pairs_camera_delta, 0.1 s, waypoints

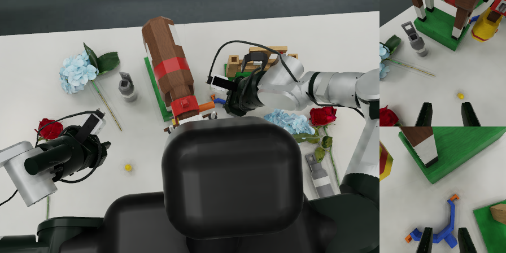R 119 -78 1141, -41 11 90, 29 -93 24, 30. L -235 38 986, 39 -23 89, 78 61 -18, 35. Camera 1192, 0 -22 -98

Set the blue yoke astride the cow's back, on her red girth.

R: position x=+7 y=-2 z=+22 rotation rx=+0.1 ry=+5.0 rz=+2.1 grip=+1 | L: position x=-11 y=+1 z=-2 rotation rx=-4.6 ry=-1.2 rz=-0.6
